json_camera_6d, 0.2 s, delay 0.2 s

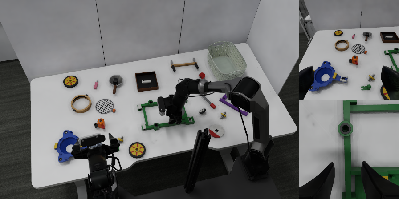R 90 83 1379, -24 61 76, -19 -79 58, 39. L -194 141 1088, -23 -44 87, 97 -15 18, 100. Camera 1231, 0 -58 -81
{"right": {"position": [0.090, 0.083, 1.379], "rotation": [-0.952, 0.002, -0.306, -0.187, -0.794, 0.578], "gripper": 0.039}, "left": {"position": [-0.194, 0.141, 1.088], "rotation": [-0.047, -0.886, -0.462, 0.972, -0.147, 0.183], "gripper": 0.100}}

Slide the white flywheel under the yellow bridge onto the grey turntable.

{"right": {"position": [0.075, 0.108, 1.407], "rotation": [-0.945, 0.006, -0.326, -0.203, -0.793, 0.574], "gripper": 0.039}, "left": {"position": [-0.194, 0.141, 1.088], "rotation": [-0.047, -0.886, -0.462, 0.972, -0.147, 0.183], "gripper": 0.100}}
